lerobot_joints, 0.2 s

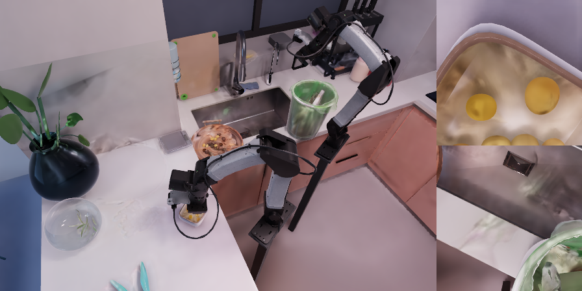R joints -12 77 99 -85 -6 -11, 275 -290 317, 47 0 -88, 0 -100 0, 98. L joints 37 91 53 -42 0 -10, 241 429 51, 15 11 -98, 73 -68 3, 15. Camera -139 727 969, 43 -49 -76, -75 -66 0
{"right_j1.pos": -12.3, "right_j2.pos": 76.9, "right_j3.pos": 99.0, "right_j4.pos": -84.5, "right_j5.pos": -6.2, "right_j6.pos": -10.9, "right_grip.pos": 100, "left_j1.pos": 36.5, "left_j2.pos": 90.7, "left_j3.pos": 53.5, "left_j4.pos": -42.0, "left_j5.pos": 0.0, "left_j6.pos": -10.4, "left_grip.pos": 16}

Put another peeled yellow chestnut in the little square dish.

{"right_j1.pos": -12.3, "right_j2.pos": 76.9, "right_j3.pos": 99.0, "right_j4.pos": -84.5, "right_j5.pos": -6.2, "right_j6.pos": -10.9, "right_grip.pos": 100, "left_j1.pos": 36.2, "left_j2.pos": 92.8, "left_j3.pos": 52.5, "left_j4.pos": -38.9, "left_j5.pos": 0.0, "left_j6.pos": -10.6, "left_grip.pos": 29}
